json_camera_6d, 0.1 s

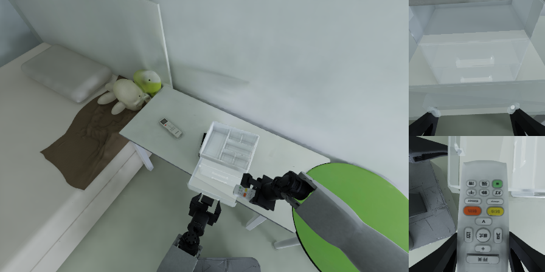R 185 224 757, -36 39 85, 36 -78 51, 48. L 22 260 838, 35 -48 80, 91 37 -18, 75. Base. Camera 998, 1 -53 -85
{"right": {"position": [0.185, 0.224, 0.757], "rotation": [-0.861, -0.487, -0.148, 0.357, -0.784, 0.509], "gripper": 0.048}, "left": {"position": [0.022, 0.260, 0.838], "rotation": [0.210, -0.796, -0.568, 0.913, 0.368, -0.177], "gripper": 0.075}, "base": [0.000, 0.000, 0.000]}

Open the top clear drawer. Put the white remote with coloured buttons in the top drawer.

{"right": {"position": [0.176, 0.217, 0.767], "rotation": [-0.864, -0.488, -0.123, 0.370, -0.782, 0.502], "gripper": 0.036}, "left": {"position": [0.022, 0.260, 0.838], "rotation": [0.211, -0.797, -0.566, 0.913, 0.368, -0.177], "gripper": 0.090}, "base": [0.000, 0.000, 0.000]}
